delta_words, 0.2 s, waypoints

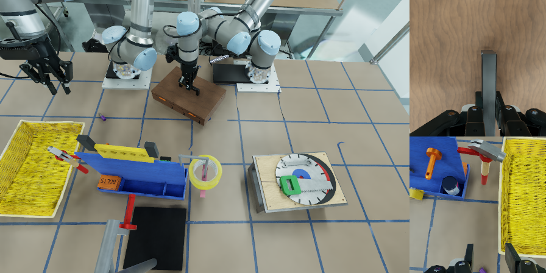R -445 499 435, 4 94 -34, -100 0 -10, 39. L -37 689 655, 0 100 0, 52 0 85, 15. Camera 813, 5 87 49, 100 -5 0

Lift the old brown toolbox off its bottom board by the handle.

R right 0 close 1 L left 1 down 9 away 17 tipaway 0 close 15
